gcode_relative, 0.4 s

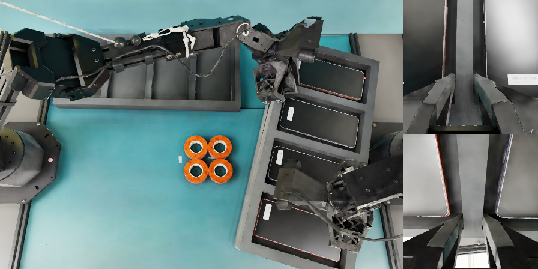R -118 -274 126, -10 -34 -94, 96 -26 -1, 16. L 149 -200 138, -21 -70 -69, -96 27 1, 16. Camera -136 5 694, 29 1 -96, 0 -100 -1

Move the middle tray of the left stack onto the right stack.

T1 G91 G1 X-0.5 Y0.5 Z-0.3 A0.0 B0.0 C0.0 S0.0
T2 G91 G1 X-0.1 Y0.3 Z0.3 A0.0 B0.0 C0.0 S0.0
